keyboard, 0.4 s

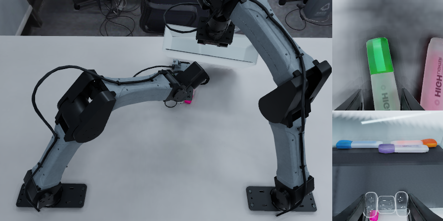R 148 501 522, 9 91 42, 98 0 -20, 41. L 51 689 468, 6 79 61, 99 1 -10, 38. Camera 712, 0 88 48, 100 -1 0

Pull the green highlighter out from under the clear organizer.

R> x6 L> d1 f13 w9 x38
